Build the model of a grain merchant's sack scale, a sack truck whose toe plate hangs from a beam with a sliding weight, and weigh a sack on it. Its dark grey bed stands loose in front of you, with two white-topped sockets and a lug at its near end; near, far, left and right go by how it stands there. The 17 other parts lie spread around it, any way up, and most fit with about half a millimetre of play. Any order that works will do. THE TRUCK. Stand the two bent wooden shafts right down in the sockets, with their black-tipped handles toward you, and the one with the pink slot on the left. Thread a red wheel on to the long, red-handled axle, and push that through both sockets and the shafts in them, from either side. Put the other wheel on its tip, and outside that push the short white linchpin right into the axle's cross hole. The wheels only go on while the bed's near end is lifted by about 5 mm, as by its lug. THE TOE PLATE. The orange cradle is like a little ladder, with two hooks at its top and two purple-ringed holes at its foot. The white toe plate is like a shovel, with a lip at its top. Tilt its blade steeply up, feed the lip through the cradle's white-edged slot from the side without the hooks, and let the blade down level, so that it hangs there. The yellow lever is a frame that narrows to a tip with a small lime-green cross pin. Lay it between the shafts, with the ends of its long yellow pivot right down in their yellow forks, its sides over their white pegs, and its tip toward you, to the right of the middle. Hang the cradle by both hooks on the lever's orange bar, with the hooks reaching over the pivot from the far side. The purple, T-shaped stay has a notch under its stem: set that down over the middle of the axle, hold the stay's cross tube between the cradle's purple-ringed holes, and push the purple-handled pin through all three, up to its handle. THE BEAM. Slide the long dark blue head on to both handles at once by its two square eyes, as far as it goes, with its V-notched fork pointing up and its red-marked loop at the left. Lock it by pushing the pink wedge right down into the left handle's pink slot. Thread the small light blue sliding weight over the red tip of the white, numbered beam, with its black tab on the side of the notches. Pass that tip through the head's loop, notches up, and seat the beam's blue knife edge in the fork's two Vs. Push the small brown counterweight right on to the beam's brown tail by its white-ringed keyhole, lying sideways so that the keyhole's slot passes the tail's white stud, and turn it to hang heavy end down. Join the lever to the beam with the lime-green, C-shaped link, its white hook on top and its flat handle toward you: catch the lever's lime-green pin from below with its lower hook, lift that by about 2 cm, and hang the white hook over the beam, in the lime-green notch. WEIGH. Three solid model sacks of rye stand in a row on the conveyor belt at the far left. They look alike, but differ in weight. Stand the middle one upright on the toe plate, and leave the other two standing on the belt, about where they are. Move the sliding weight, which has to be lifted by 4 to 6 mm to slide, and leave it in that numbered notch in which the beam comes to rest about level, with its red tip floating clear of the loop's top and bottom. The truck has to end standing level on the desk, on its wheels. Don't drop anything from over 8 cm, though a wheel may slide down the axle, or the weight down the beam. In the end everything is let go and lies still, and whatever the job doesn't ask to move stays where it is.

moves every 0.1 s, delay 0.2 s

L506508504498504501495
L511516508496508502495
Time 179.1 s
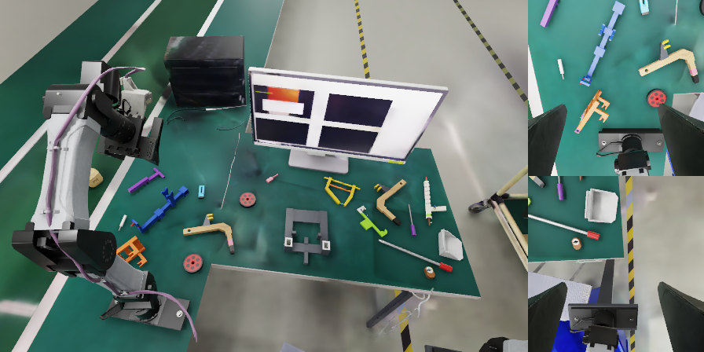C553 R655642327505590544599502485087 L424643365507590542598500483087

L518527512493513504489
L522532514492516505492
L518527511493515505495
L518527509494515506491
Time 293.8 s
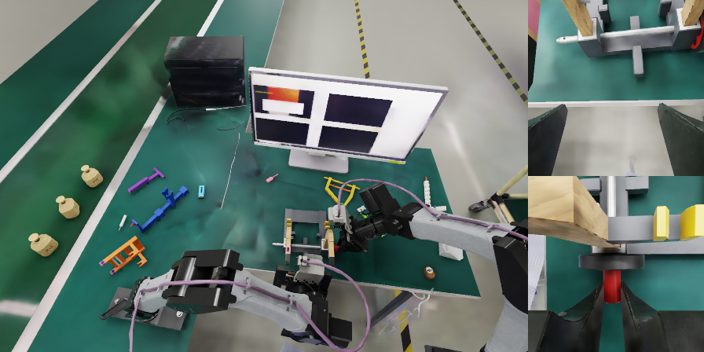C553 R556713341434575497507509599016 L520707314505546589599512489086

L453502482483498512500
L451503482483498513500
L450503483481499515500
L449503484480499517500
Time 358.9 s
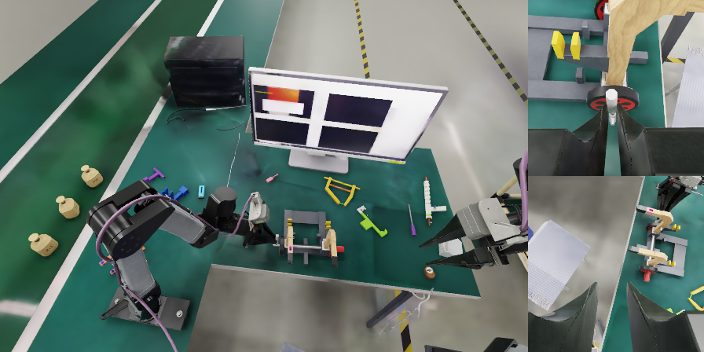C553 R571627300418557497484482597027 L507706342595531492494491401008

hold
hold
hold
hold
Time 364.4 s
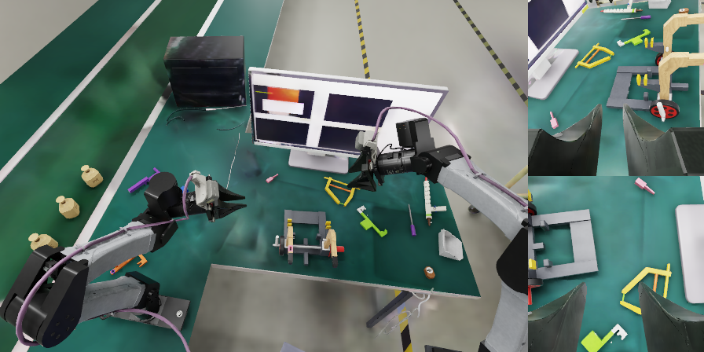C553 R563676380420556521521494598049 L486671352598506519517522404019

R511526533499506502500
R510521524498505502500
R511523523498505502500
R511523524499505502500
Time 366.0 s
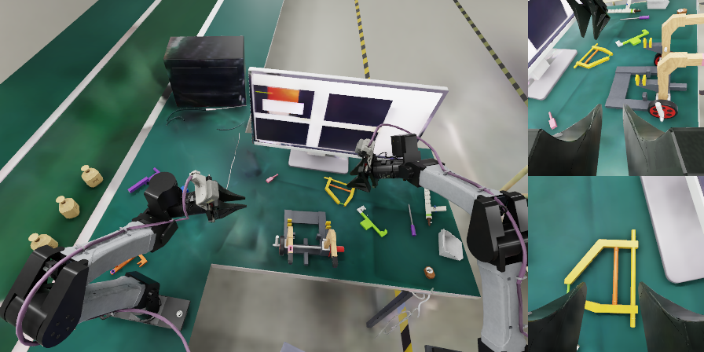C553 R572703399422555530534497594049 L486671352598506519517522404019

R508511509
R508511509
R507509509
R506506508
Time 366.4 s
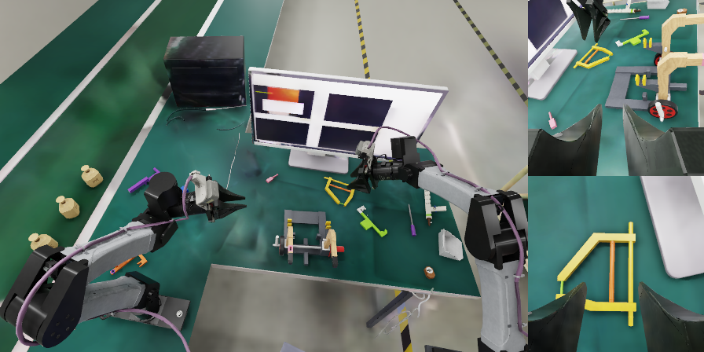C553 R574707400422555531536498593049 L486671352598506519517522404019

R505502508
R504499508
R504499508
R504499508
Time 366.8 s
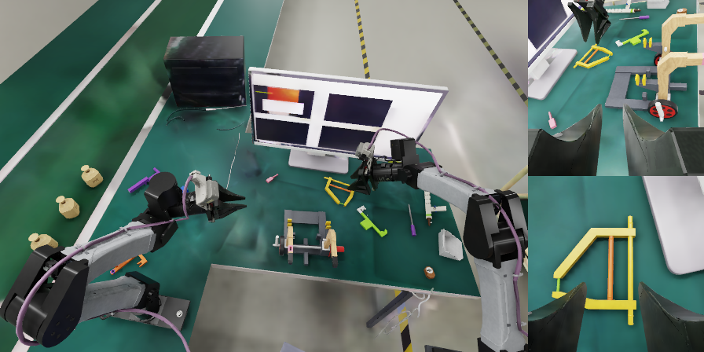C553 R574709400423556530536499593049 L486671352598506519517522404019

R504500508
R504500506
R502501502
hold
hold
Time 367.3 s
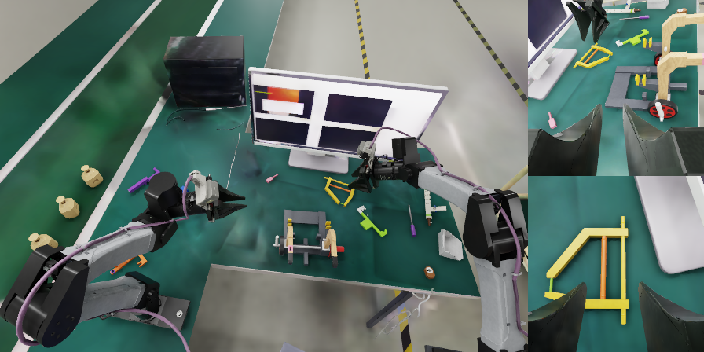C553 R576708402422555531537499593049 L486671352598506519517522404019

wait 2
R498507500
R495513501
R496513499
R496515498
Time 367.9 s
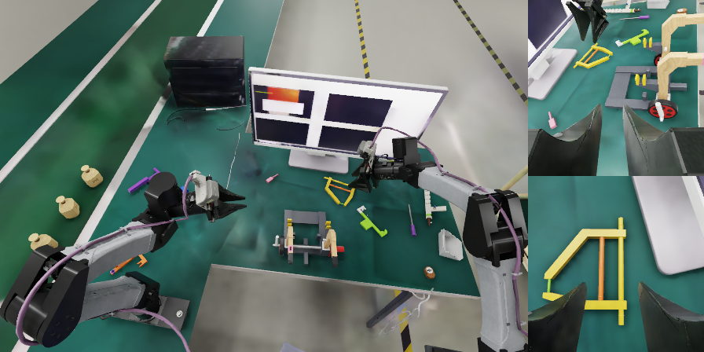C553 R575709403422553532537498593049 L486671352598506519517522404019

R496513498
R496512498
R496512497
R496511496
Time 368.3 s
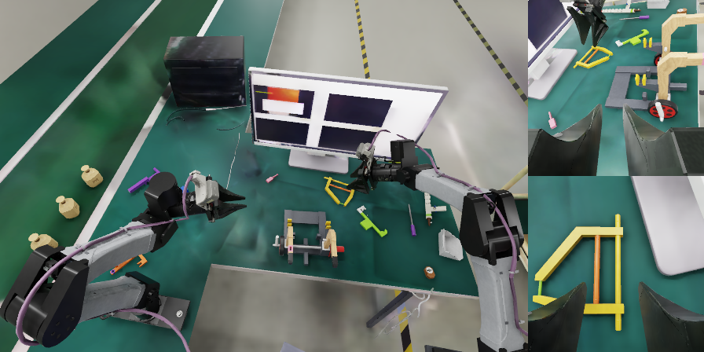C553 R575712404422553533537498593049 L486671352598506519517522404019

R496510496
R496509496
R495509496
R495510495
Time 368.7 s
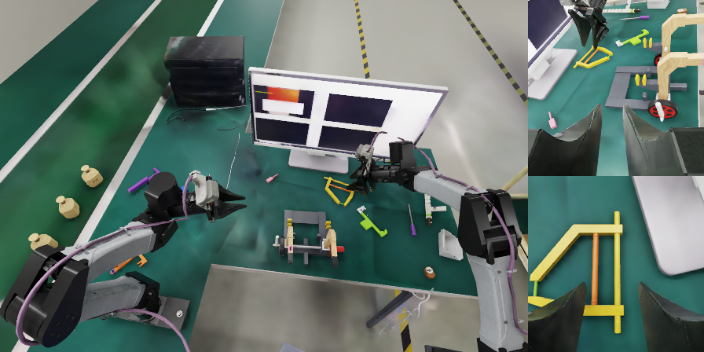C553 R575714404422553533537498593049 L486671352598506519517522404019

R495511495
R495511495
R495511495
R495512495
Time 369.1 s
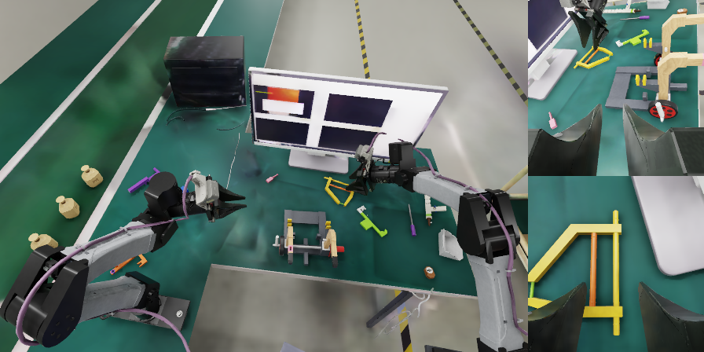C553 R575715405422553533538498593049 L486671352598506519517522404019

R495510495
R495508495
R495505495
R495505495
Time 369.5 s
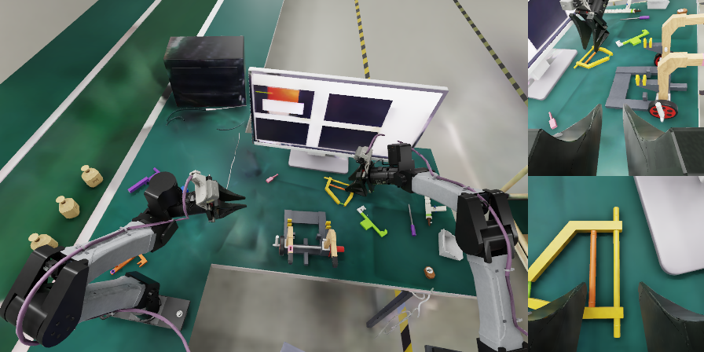C553 R575717405422553533538499593049 L486671352598506519517522404019

R496505496
R499505497
R501504498
R502504498
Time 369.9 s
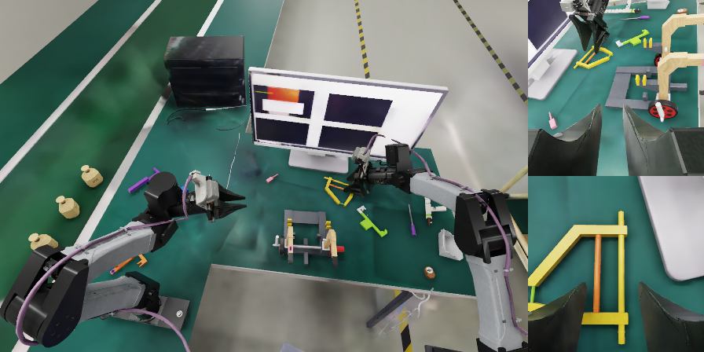C553 R573717404422553532537498593049 L486671352598506519517522404019

R501503498
R501502499
hold
hold
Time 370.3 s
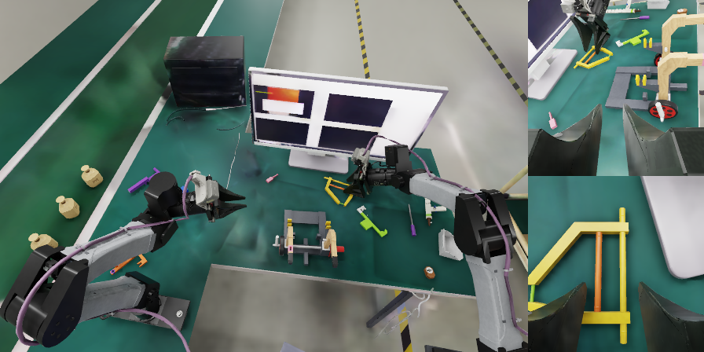C553 R573718404422554532537499593049 L486671352598506519517522404019

hold
R500500500499500500460
R500500500499500500460
R500500500499500500470
R500499500500500500472
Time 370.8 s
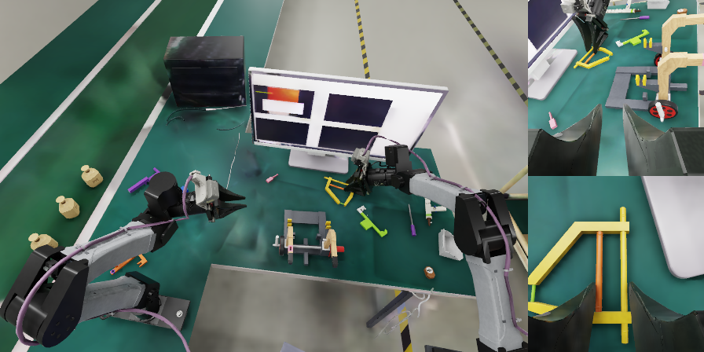C553 R573718403422554532537499593030 L486671352598506519517522404019

R500500500500500500472
R500500500500500500472
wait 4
R500489500
R500479500
R508467488
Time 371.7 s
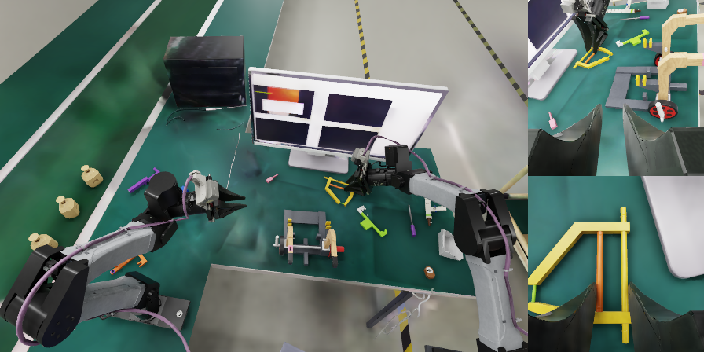C553 R573718403422554532537499593030 L486671352598506519517522404019

R515456478
R519455468504500501490
R520455468507500502490
R521457470509500502490
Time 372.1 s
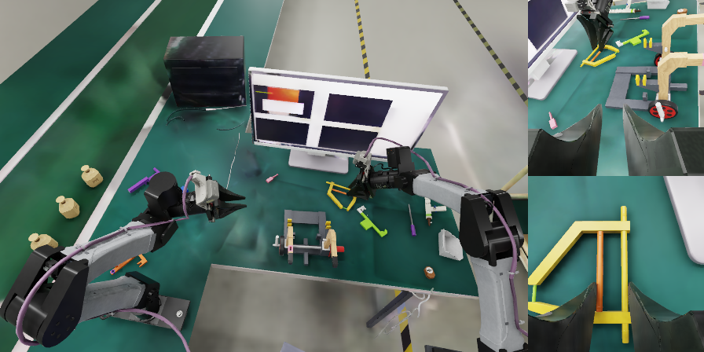C553 R576716394423558527537506593030 L486671352598506519517522404019

R520463469509499502490
R518467468509499502490
R517470467509498503490
R511471480509498503490
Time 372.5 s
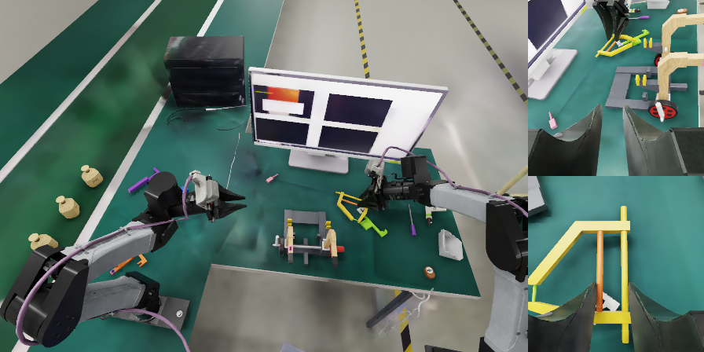C553 R582713381424559528539506592030 L486671352598506519517522404019

R510473480510498503490
R511475475510498503490
R513478466508497502490
R509476480509497503490
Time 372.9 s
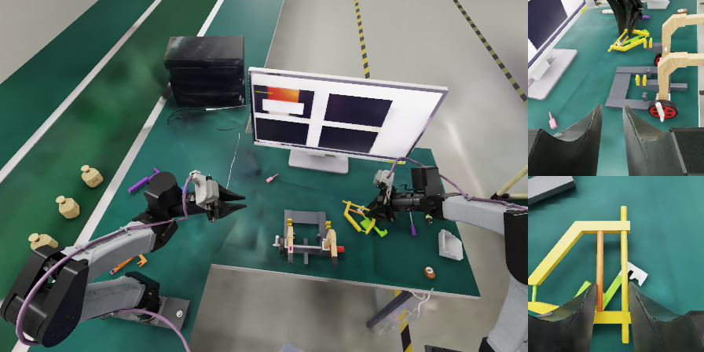C553 R585712372424559529540506592030 L486671352598506519517522404019

R508478480510497503490
R509481474510498503490
R511484465508498503490
R508482478508498503490
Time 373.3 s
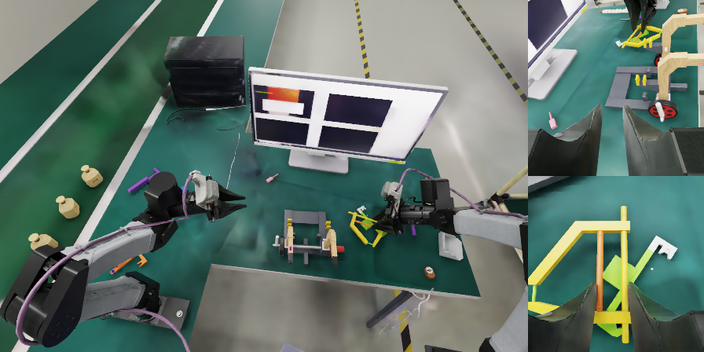C553 R588712361424559529539505592030 L486671352598506519517522404019

R504483482509497503490
R502485483509497503490
R501487479508497503490
R500487483508497503490
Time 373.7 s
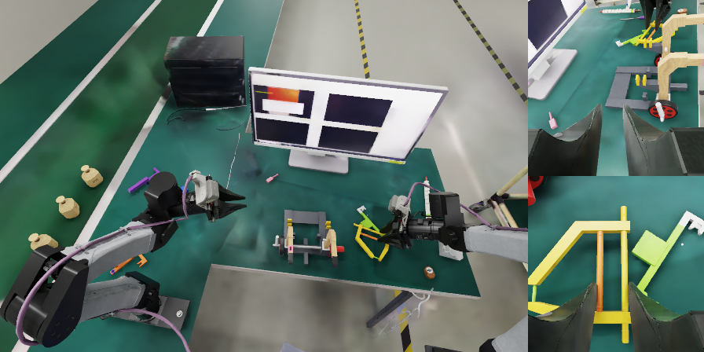C553 R590713351424558530540505592030 L486671352598506519517522404019

R499485491508497503490
R497488497507498503490
R496491501508498503490
R496493501507498502490
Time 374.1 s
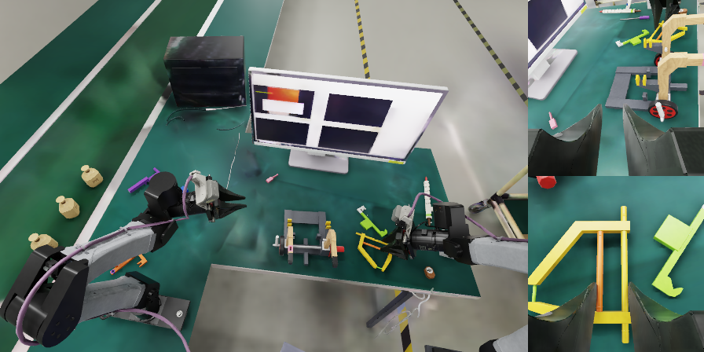C553 R591714345424558530540504592030 L486671352598506519517522404019

R497497500505498502490
R496499500504498502490
R496502499503498502490
R496504497502498501490
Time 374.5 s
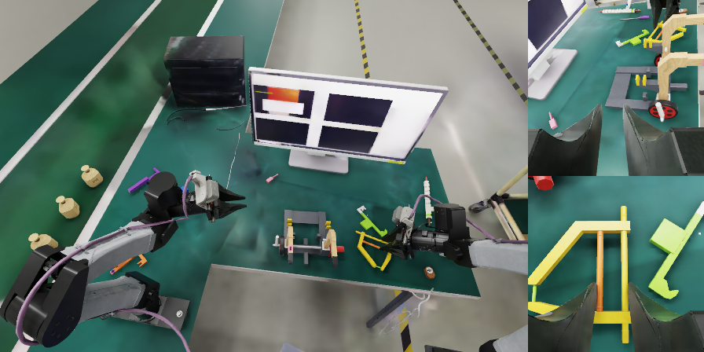C553 R591714347424556533540500592030 L486671352598506519517522404019

R496501497502498501490
R497498498502498501490
R497496499503498502490
R497495499503498502490
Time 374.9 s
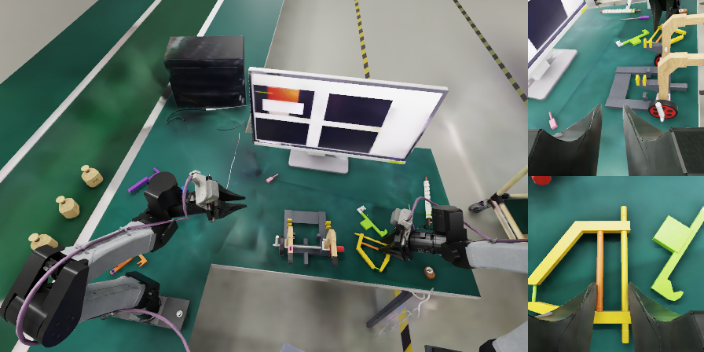C553 R591716346424556532539501592030 L486671352598506519517522404019

R497495499503498502490
R497495499503498501490
R498495499502498501490
R498495499
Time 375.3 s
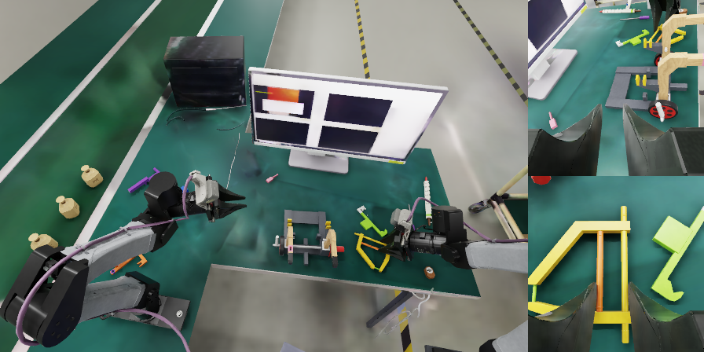C553 R591717346424556532539500592030 L486671352598506519517522404019

R498495500
R499495500
R499496501
R499496501
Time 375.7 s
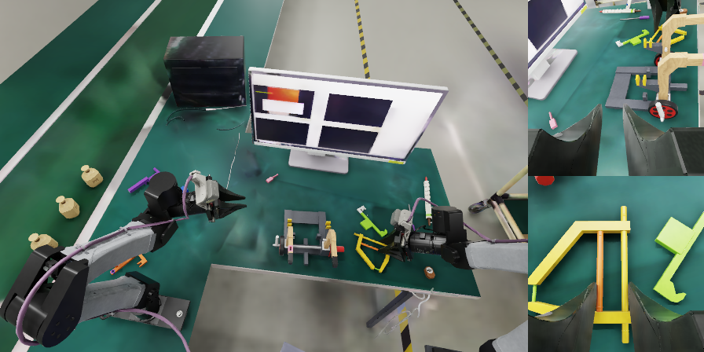C553 R590716346423555531538501592030 L486671352598506519517522404019

R500496501
R500497501
hold
hold
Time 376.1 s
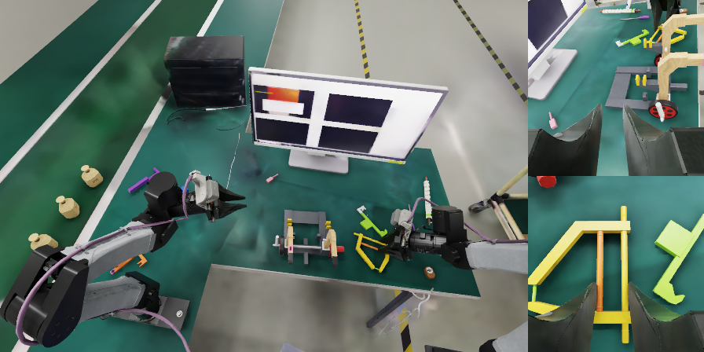C553 R590715346423555532537499593030 L486671352598506519517522404019

hold
R500503500
R500506501499500499490
R500507501
R499508501
R500510501
R500510501
R501511500498501498490
R501511499497501498490
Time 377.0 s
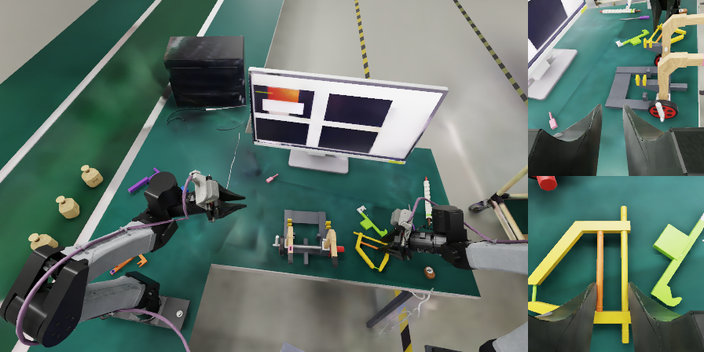C553 R589715346422554532537498593030 L486671352598506519517522404019

R501511499497501498490
R502511500497501498490
R502511500497501498490
R502508501
R501504502
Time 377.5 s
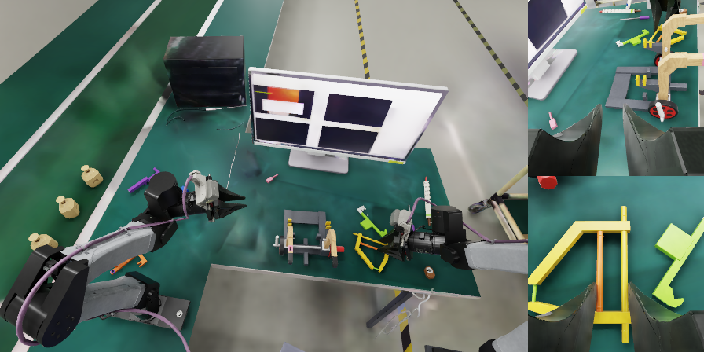C553 R589717346423555531537499593030 L486671352598506519517522404019

R500501502
hold
R499499502
R500499502
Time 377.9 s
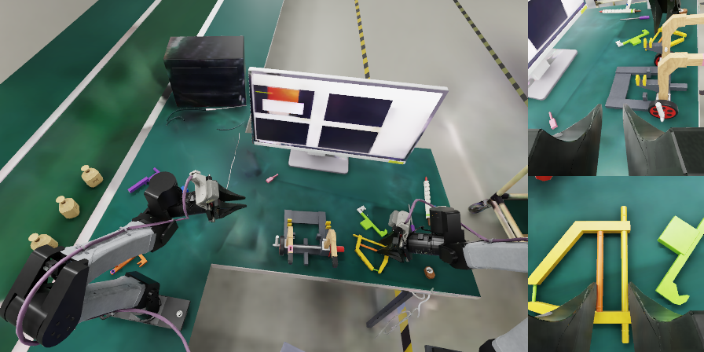C553 R590718346423556531537500593030 L486671352598506519517522404019

hold
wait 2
R500500501501500500514
R500499501501500500514
R500500501501500500512
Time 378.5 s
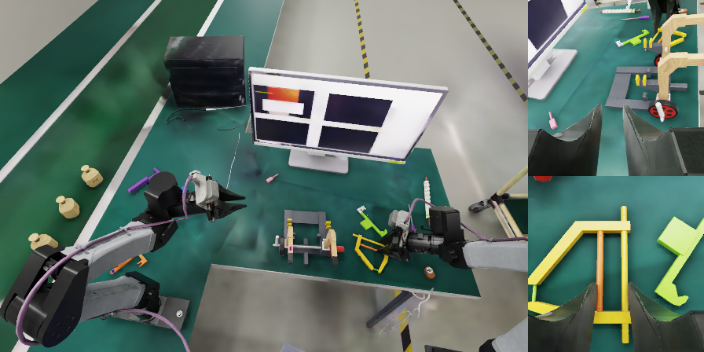C553 R590718346423556531537500593030 L486671352598506519517522404019

hold
hold
hold
R503492498499500500500
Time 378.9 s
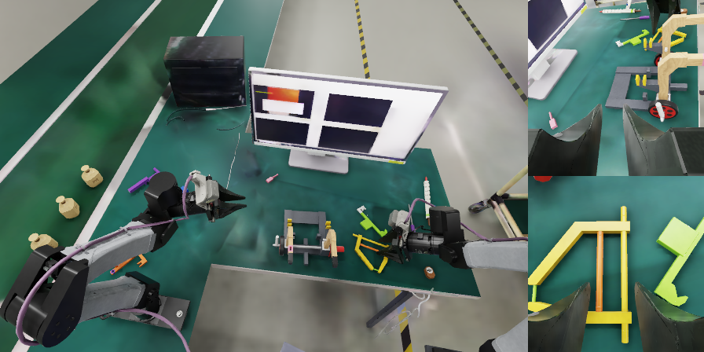C553 R590718346423556531537499593042 L486671352598506519517522404019

R506483497
R500468503498501495508
R492455510498500491508
R486460518501501487505
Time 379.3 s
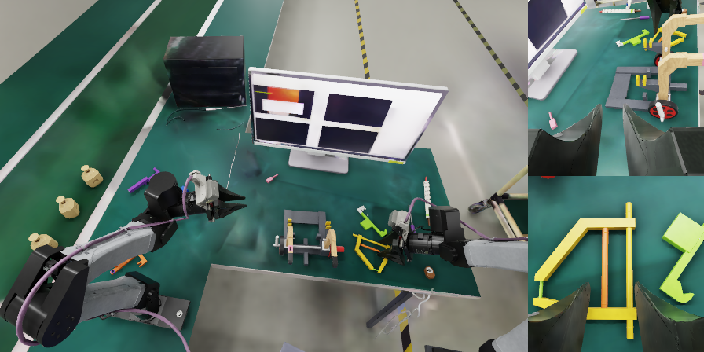C553 R590717343425560526537506593046 L486671352598506519517522404019

R485474516502501486500
R490490510500502485500
R497497507499503489500
R499503506499504491500
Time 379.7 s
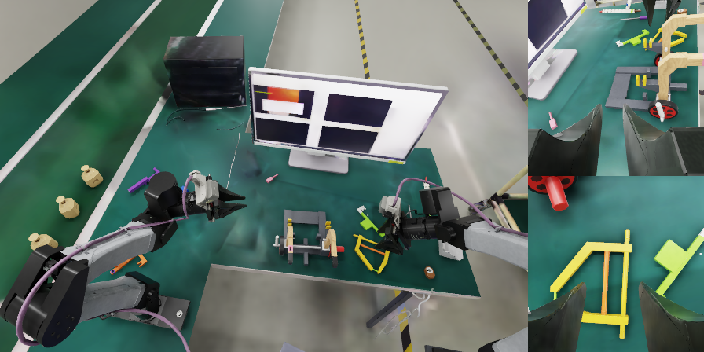C553 R584706347433571523534503594050 L486671352598506519517522404019

R501509502498504493500
R498510500497503493500
R498509500497503493500
R497508501497503494500
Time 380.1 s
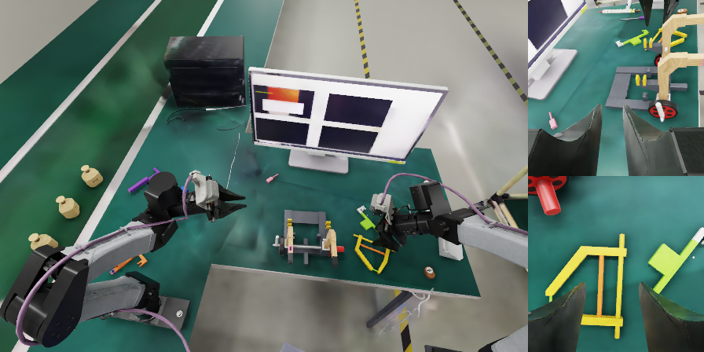C553 R583707349438575523535500594050 L486671352598506519517522404019

R499506501497503495500
R501504500498503497500
R502502500498503498500
R501501499498503499500
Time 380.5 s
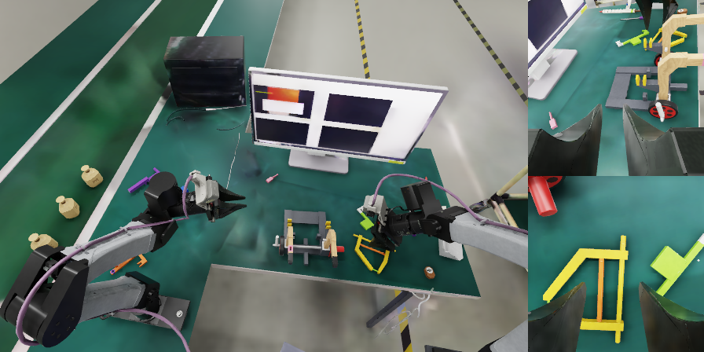C553 R582710349443579522535499594050 L486671352598506519517522404019

R501501499498502500500
R500501499498502500500
hold
hold
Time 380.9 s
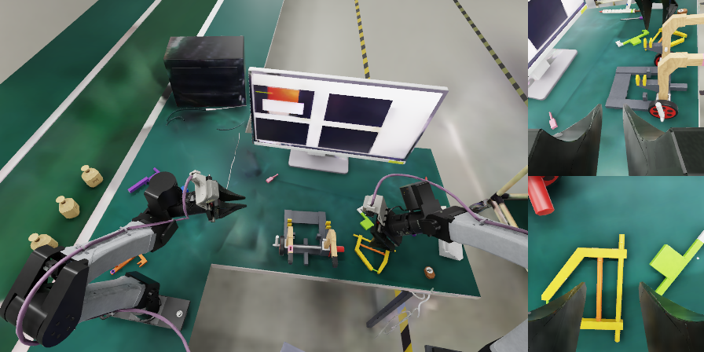C553 R582710349444579523536499593050 L486671352598506519517522404019

hold
hold
R498506500
R497511501501500500500
